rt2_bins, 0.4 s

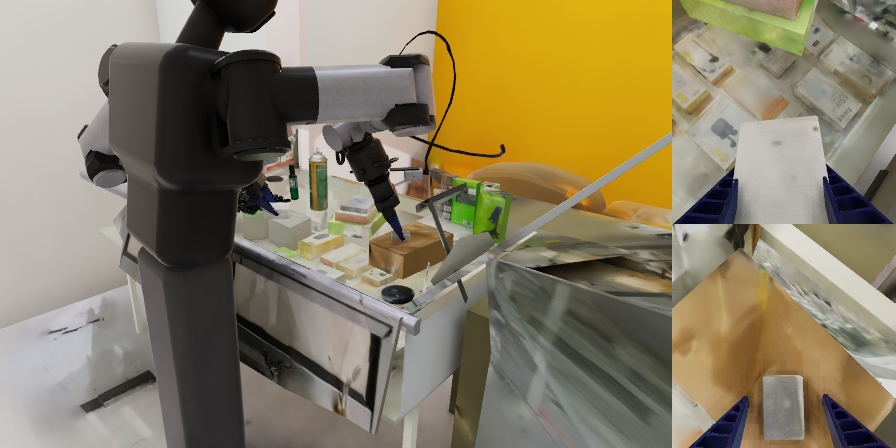R 426 -162 83, 37 -34 -87, -67 -74 0, 58. L 322 217 63, 53 -47 -70, -67 -74 0, 57. Camera -399 -875 523, 61 71 -36, 76 -65 0

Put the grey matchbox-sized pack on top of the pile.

0 128 128 127 129 127 129 255 128 128 128 128 128 128 217
